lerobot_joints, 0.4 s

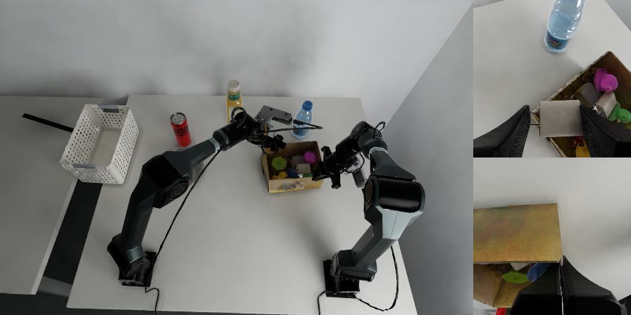R joints -8 101 -64 28 68 63, 286 -244 92, -8 43 -90, -99 -12 3, 3. L joints -45 123 -107 0 43 -19, 389 -91 134, 40 -40 -83, -49 -86 18, 58. Camera -167 -8 939, 52 3 -85, 5 -100 -1
{"right_j1.pos": -8.2, "right_j2.pos": 101.0, "right_j3.pos": -64.4, "right_j4.pos": 27.6, "right_j5.pos": 67.6, "right_j6.pos": 63.2, "right_grip.pos": 4, "left_j1.pos": -44.9, "left_j2.pos": 123.3, "left_j3.pos": -106.7, "left_j4.pos": -0.3, "left_j5.pos": 42.7, "left_j6.pos": -18.5, "left_grip.pos": 61}

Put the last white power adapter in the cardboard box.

{"right_j1.pos": -8.2, "right_j2.pos": 101.0, "right_j3.pos": -64.4, "right_j4.pos": 27.6, "right_j5.pos": 67.6, "right_j6.pos": 63.2, "right_grip.pos": 0, "left_j1.pos": -46.7, "left_j2.pos": 124.8, "left_j3.pos": -108.2, "left_j4.pos": -2.9, "left_j5.pos": 40.5, "left_j6.pos": -18.2, "left_grip.pos": 17}
